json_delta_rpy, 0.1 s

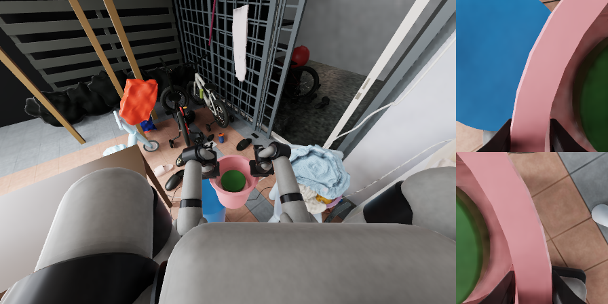R 489 -73 718, 27 13 -95, 10 -99 -11, 20. L 479 137 718, 29 -11 -95, 2 -99 12, 21. Base. Camera 62 59 1321, 69 0 -73, 1 -100 0

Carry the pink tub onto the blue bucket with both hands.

{"right": {"position": {"x": 6.3, "y": 16.5, "z": 1.7}, "rotation": {"roll": 0.0, "pitch": -0.1, "yaw": 1.2}, "grip": 0.00}, "left": {"position": {"x": 1.7, "y": 16.2, "z": 1.7}, "rotation": {"roll": 0.1, "pitch": -0.2, "yaw": 1.5}, "grip": 0.00}}
